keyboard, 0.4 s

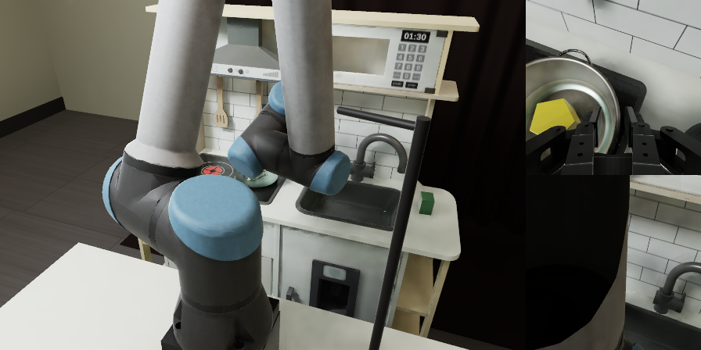R 41 480 899, -4 81 58, 100 1 5, 23. Camera 520, 0 49 87, 100 -1 0

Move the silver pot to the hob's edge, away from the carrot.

> a1 f2 w2 x23
